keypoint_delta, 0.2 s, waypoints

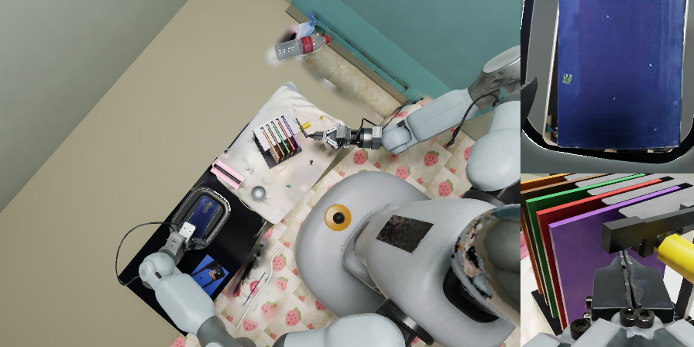R 166 1117 252, -97 22 9, 9 0 100, 0. L -256 1262 -79, 20 91 36, 87 1 -49, 91. Camera 1286, 0 99 10, 100 0 0

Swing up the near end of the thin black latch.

R496477502500499501500499501 L500500499503499498495499502
